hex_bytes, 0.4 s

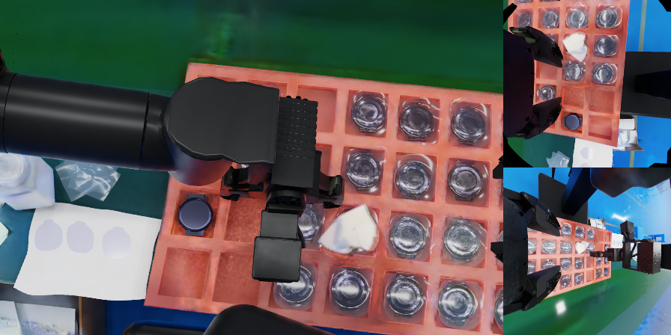R 270 764 124, -63 77 6, 10 0 99, 73. L 39 896 161, 1 100 -2, -100 1 8, 76. Camera 906, 0 98 22, 100 0 0

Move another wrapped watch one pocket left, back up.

8008008008008008001D08537DC8277FE7E37E3146
